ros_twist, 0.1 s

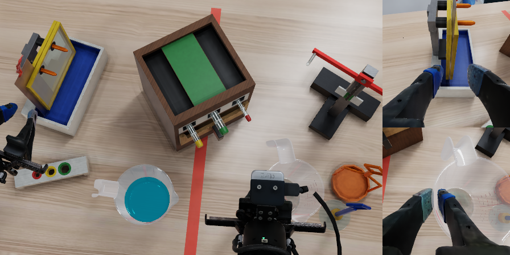R 269 -108 98, 77 -3 -64, 6 -99 12, 4. L 330 280 124, 91 -20 -36, -21 -98 0, 28. Camera 132 -12 818, 28 4 -96, 13 -99 0

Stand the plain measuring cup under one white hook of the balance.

right_twist: {linear: {x: 0.069, y: -0.020, z: 0.035}, angular: {x: -0.08, y: -0.14, z: 0.03}}
right_gripper: {position: 0.000}
left_twist: {linear: {x: -0.009, y: 0.008, z: 0.014}, angular: {x: 0.09, y: 0.04, z: -0.07}}
left_gripper: {position: 0.028}
